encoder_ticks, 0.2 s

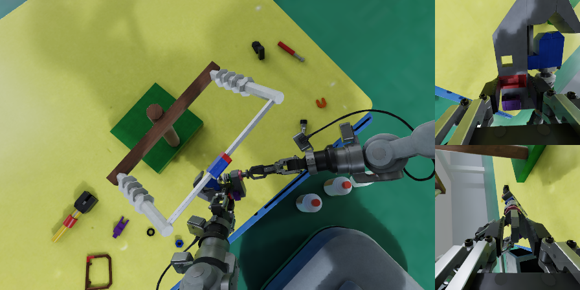R joints 16 30 -96 109 155 7 -23, 464 -41 145, 53 79 -32, -15 -29 -95, 31. L joints -45 -55 120 -108 147 -2 9, 475 39 94, 36 -61 -71, 74 -28 61, 34. Camera 463 91 957, 14 -13 -98, -67 -74 0
2228,2385,951,3289,3815,2127,1783,31,1541,1423,3412,824,3724,2031,2146,34

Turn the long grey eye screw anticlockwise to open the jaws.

2213,2379,972,3289,3808,2123,1790,30,1541,1423,3412,824,3724,2031,2146,0
